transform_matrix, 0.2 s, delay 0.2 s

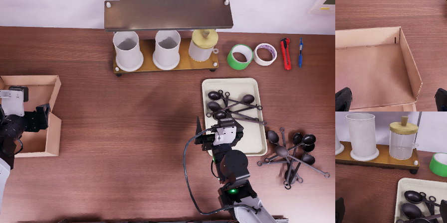R 342 -178 160, 97 12 -23, 14 -99 6, 94. L 380 372 152, 75 -6 -66, -6 -100 2, 79. Camera 150 2 864, 29 -5 -96, -1 -100 5
right matrix: 0.220 0.137 0.966 0.342 0.085 -0.989 0.121 -0.178 0.972 0.055 -0.229 0.160; gripper: 0.094
left matrix: 0.664 -0.059 0.745 0.380 -0.024 -0.998 -0.057 0.372 0.747 0.020 -0.665 0.152; gripper: 0.079

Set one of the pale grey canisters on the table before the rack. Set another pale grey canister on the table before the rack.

right matrix: 0.219 0.173 0.960 0.380 0.070 -0.984 0.162 -0.155 0.973 0.032 -0.228 0.162
left matrix: 0.580 -0.053 0.813 0.399 -0.025 -0.999 -0.048 0.318 0.815 0.007 -0.580 0.160; gripper: 0.087
